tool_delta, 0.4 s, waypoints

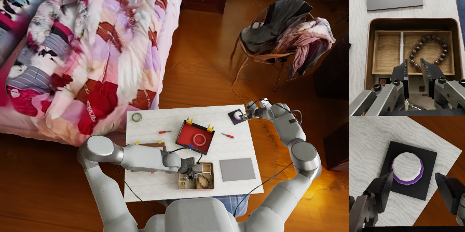R 430 1293 648, -32 86 39, 78 0 63, 57. L 131 1280 267, 50 87 0, 4 -2 -100, 16. Camera 1391, -1 90 44, 100 1 0

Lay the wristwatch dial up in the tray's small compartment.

R500500500500500500501 L473509490522498458511
